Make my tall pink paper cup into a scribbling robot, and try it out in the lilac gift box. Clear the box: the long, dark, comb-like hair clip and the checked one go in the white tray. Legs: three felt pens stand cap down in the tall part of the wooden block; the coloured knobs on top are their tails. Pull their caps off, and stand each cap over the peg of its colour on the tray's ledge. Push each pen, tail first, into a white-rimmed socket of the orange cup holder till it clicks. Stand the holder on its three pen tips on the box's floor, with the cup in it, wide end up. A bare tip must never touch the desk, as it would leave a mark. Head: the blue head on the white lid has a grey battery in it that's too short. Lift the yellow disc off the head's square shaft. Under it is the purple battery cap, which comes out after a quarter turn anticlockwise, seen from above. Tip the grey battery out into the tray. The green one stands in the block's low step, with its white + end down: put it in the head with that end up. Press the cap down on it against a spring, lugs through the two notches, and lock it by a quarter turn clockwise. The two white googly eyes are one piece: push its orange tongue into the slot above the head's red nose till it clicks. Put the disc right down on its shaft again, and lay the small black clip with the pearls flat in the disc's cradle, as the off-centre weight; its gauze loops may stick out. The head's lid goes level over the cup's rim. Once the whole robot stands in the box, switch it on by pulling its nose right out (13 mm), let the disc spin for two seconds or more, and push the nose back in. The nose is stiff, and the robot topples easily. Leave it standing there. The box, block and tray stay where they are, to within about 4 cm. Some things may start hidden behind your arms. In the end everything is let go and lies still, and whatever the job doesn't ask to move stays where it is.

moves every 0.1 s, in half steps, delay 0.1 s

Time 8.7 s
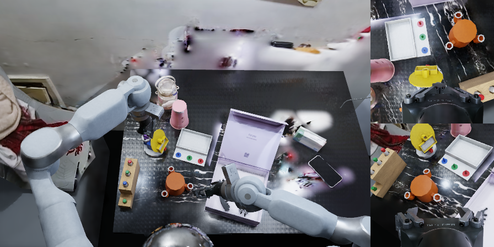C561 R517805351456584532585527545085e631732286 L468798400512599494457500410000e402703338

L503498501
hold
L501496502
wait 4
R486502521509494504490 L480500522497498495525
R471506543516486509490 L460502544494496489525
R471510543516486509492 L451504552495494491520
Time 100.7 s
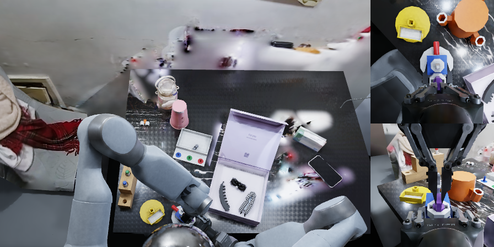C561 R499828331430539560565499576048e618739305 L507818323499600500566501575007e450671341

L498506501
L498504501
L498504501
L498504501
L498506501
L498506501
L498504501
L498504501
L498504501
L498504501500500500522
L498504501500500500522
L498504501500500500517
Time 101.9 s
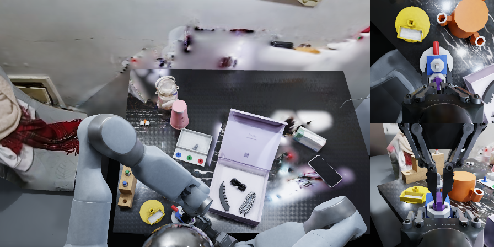C561 R499828330430539560564499576048e618739305 L507818323499600500566501575016e450672341

L500502500500500500505
hold
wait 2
L499466498
L500430500
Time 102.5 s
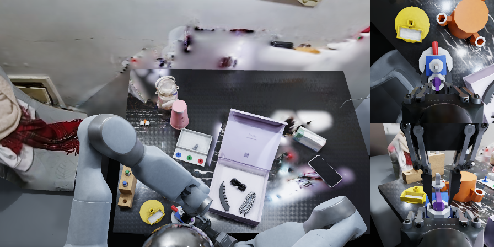C561 R499828330429539559564499577048e618739305 L506816323499600500566501575027e448670340

L493422520501490497500
L482436537503478494500e426464481
L470458553504470491506e419478485
L469472556504468491506
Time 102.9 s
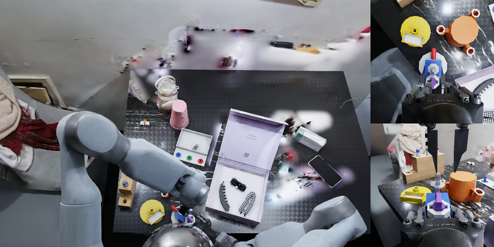C561 R499828330430539560564499577048e618739305 L504803330503600502555497583028e438663337

L477486537502478495500
L478486539502476495505
L471482552502468492500e463478479
L477488542504478495500e486468478
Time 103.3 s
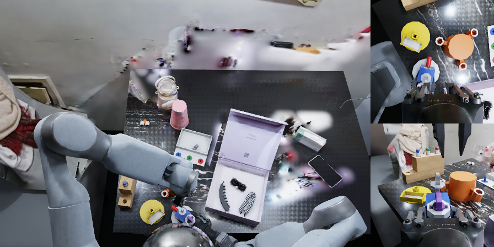C561 R499828330430539560564499576048e618739305 L500801337507600504540494592034e428661335

L479488545504478495500
L472488554504470491500
L476490547503476494500e483480482
L476494540502476495506e498476483
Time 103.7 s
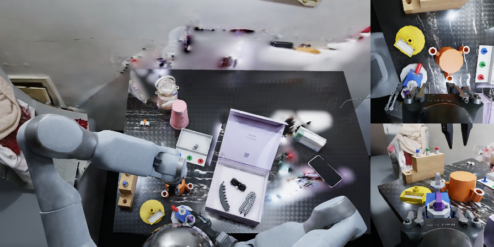C561 R499828330430539560564499576048e618739305 L495799347511599508522490597036e421659332

L472492556505470493506
L477494545504478495505
L480496543503478494505e494488489
L475496555504468491500e492488489
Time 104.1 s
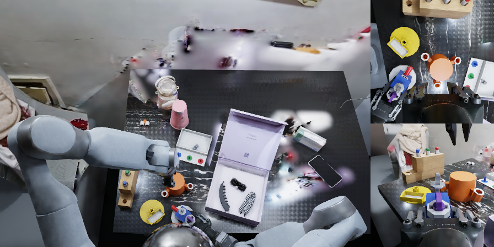C561 R499828330430539560564499576048e618739305 L491798356515598512502488599042e418657329

L475496546504476495500
L478498544503478494500
L473500556504468491500
L477502542502476495500e501494497
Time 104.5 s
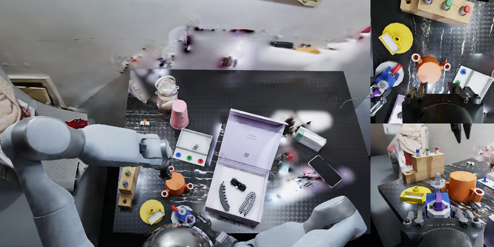C561 R499828330430539560564499576048e618739305 L486797366516597517484485598045e416656328

L478506539502478495507e508494498
L473504556505470493507
L476504543504478495505
L479508541502478495505
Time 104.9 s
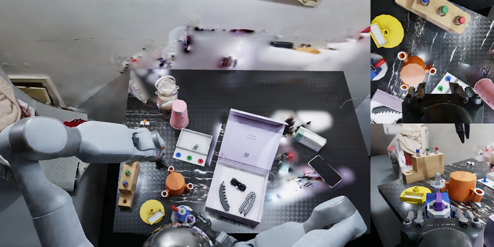C561 R499828330430539560564499576048e618739305 L482798375517596523466484593050e414657328

L475512555504468491500
L478508544503478494500
L480512538502478495500
L474516553504470491500e491522509
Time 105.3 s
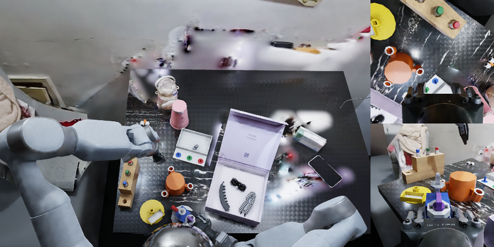C561 R499828330430539560564499576048e618739305 L477800384517595527449484585054e411661329

L477512542503478494500
L477514542502478495506
L475518555504470491506
L478516544503476494500
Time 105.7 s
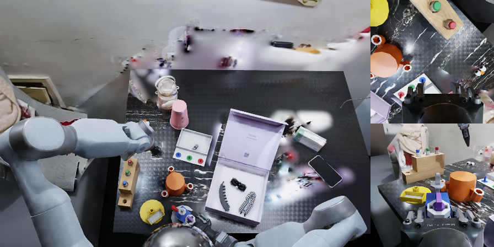C561 R499828330430539560564499576048e618739305 L473803393516593532434486574057e409665331

L479516541503476494500
L477520554504470491500
L477520542503478494500
L479520545503478494500
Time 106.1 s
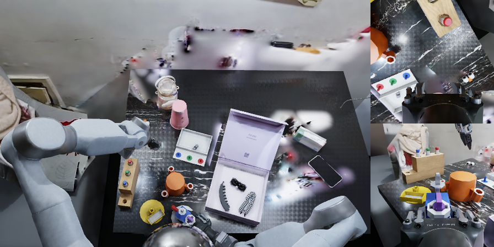C561 R499828330430539560564499576048e618739305 L468808403514592537421488560060e408672333

L477524554502470492500
L477522545503476494500e490538510
L479522545505478493500e489540508
L476530552504472491500
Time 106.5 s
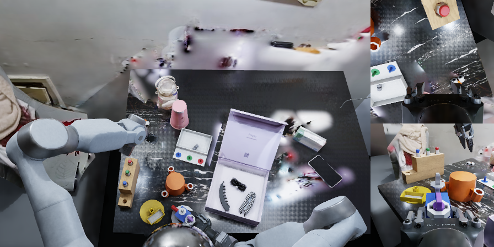C561 R499828330430539560564499576048e618739305 L464812412512590542411491545060e407678336

L477524545502476495500
L477524546503476494500
L481526549505474493500
L477532545503476494500
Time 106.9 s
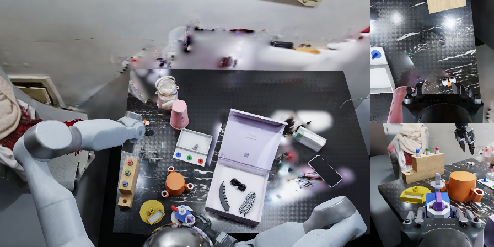C561 R499828330430539560564499576048e618739305 L459818421508589545404495527060e407686338

L490514528503488496500
L492510523501490497500
L494512522503488496500
L492514523503488496500
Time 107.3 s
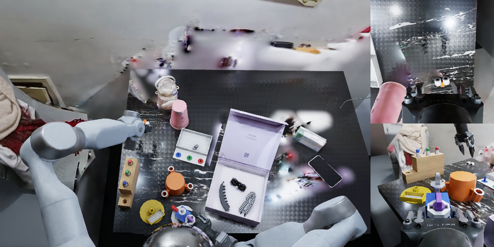C561 R499828330430539560564499576048e618739305 L456822427505588547401498516060e409692340

L493512517501490497500
L495508516501492497500
L496508514502494499500
L496508514502494499500
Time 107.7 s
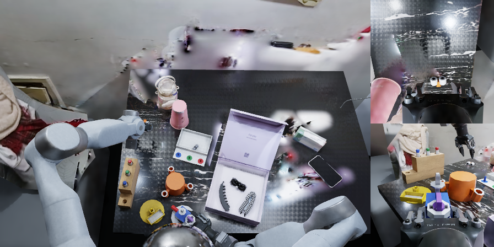C561 R499828330430539560564499576048e618739305 L454825430504588548401499510060e410695341

L498508513501494497500e498518501
L496506514501494497500e496518500
L496504509
hold
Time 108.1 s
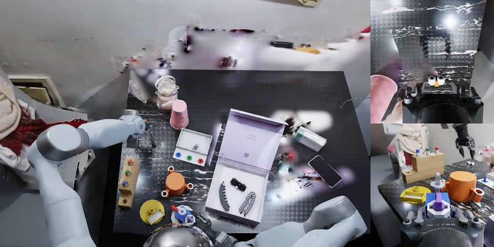C561 R499828330430539560564499576048e618739305 L453826432503587549400500506060e410698341

hold
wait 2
L507512512500494500500
L511524524500490500500
L511522524502492499500
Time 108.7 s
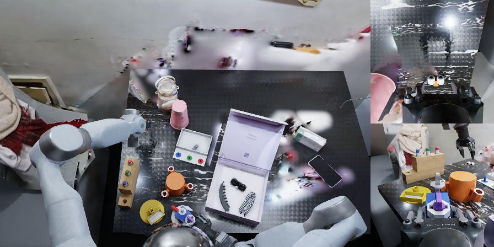C561 R499828330430539560564499576048e618739305 L454828434502588548400500503060e411700342

L500518521
L496516518
L500516513
L501512511
